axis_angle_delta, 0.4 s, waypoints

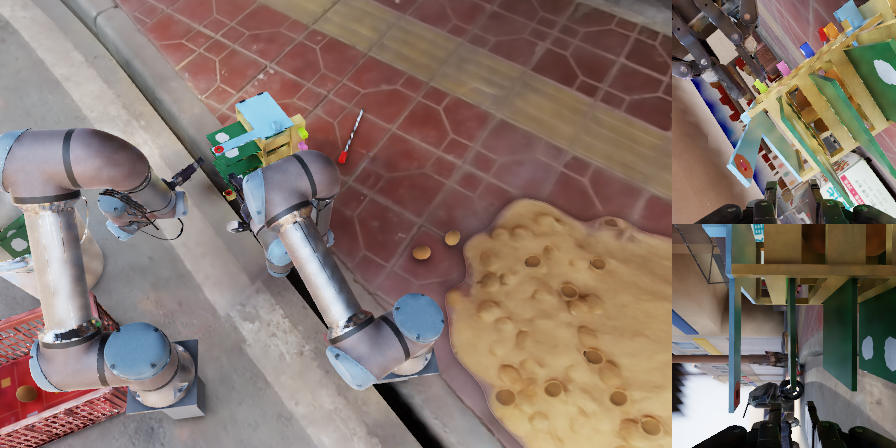R 565 114 361, 90 44 -1, -1 0 -100, 22. L 627 211 381, 63 -76 14, 53 29 -80, 28. Camera -335 -2 1546, 51 -13 -85, -14 -99 6

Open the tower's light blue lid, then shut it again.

right position: 0.0 0.0 0.0; rotation: 0.81 0.46 0.38 0.1; gripper: 2.2
left position: -2.4 0.7 2.0; rotation: 0.46 -0.89 -0.04 39.2; gripper: 5.2
